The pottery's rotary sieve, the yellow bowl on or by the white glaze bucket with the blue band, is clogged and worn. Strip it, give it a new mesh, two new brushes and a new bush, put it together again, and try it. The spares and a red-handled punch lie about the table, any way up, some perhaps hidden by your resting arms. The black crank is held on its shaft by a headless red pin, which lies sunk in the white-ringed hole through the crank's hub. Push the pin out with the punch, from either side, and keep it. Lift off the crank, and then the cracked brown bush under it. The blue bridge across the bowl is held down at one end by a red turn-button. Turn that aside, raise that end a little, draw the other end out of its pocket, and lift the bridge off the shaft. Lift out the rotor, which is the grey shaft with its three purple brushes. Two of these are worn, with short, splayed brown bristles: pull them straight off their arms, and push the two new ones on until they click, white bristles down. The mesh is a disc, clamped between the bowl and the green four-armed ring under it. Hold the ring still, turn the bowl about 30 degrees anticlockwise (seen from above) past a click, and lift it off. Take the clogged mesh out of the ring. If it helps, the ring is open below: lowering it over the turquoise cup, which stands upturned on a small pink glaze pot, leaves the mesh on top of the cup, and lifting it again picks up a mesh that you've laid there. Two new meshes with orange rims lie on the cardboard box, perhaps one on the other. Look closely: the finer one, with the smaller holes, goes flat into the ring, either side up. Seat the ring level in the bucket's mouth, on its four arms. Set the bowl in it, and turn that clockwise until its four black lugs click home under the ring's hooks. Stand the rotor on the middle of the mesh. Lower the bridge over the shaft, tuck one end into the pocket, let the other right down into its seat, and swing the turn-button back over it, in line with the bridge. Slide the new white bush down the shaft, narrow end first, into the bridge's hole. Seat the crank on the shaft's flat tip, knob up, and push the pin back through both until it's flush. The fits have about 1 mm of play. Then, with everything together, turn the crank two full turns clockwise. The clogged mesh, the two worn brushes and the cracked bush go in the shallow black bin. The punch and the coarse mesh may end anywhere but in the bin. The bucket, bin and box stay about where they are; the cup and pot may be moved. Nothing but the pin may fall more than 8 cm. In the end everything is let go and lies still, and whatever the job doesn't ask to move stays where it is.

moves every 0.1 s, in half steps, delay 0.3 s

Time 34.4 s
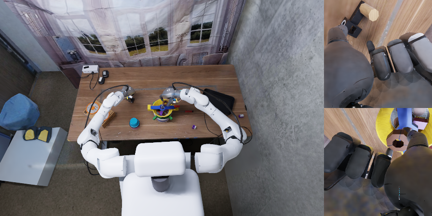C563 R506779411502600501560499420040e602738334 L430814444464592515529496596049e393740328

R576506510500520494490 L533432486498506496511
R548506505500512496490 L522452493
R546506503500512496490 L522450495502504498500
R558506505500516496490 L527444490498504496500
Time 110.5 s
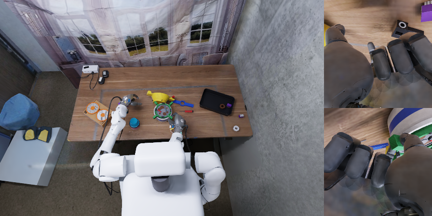C563 R514809396460582541429501429013e556768263 L449812433544590504451520585057e408764304

L518470531473484478500
L522474529473486478500
L520474529473486478500
L520476529473484478500
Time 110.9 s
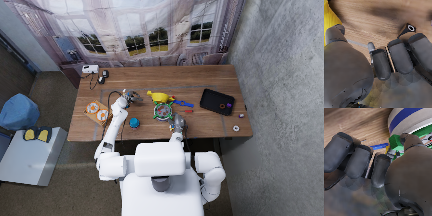C563 R514809396460582541429501429013e556768263 L452808437558581491448545572057e412762316

L520476529473484478500
L520478527473486478500
L520478529473486478500
L518480527475486479500
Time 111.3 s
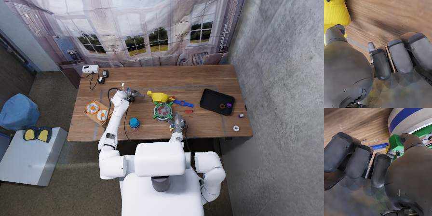C563 R514809396460582541429501429013e556768263 L455805441571569483449566555057e417756329

L517482523479488483500
L513484519481490485500
L507488514490494491500
L507488512490494493500
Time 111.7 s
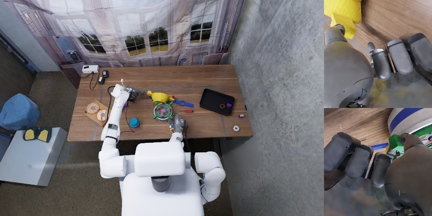C563 R514809396460582541429501429013e556768263 L459803445581554478456582537057e421749340

L509490513487492489500
L511488515485492487500
L511488515487494489500
L505488510494496494500
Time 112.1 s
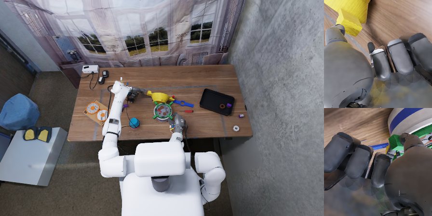C563 R514809396460582541429501429013e556768263 L460801447586546478460588526057e424743346

L504490506
L504494502
hold
hold
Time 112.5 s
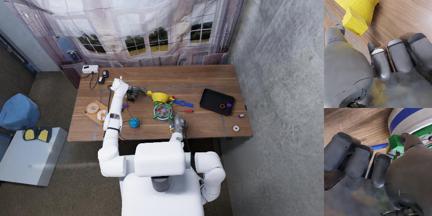C563 R514809396460582541429501429013e556768263 L461800449589540478464591518057e426737351

Le474486502
Le450470505
L478508501499500510500e439454508
L468512502499500512500e443446511
L458520504501500516500
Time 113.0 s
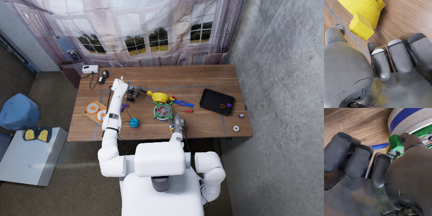C563 R514809396460582541429501429013e556768263 L465799449591535478469593518057e423736351

L438526506501496520500
L441524509501492516500
L464514504499494510500
L478510503500498506500
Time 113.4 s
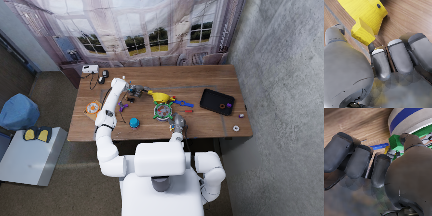C563 R514809396460582541429501429013e556768263 L467797448591534475470594519057e417730353

L494504500
L498504498
hold
hold
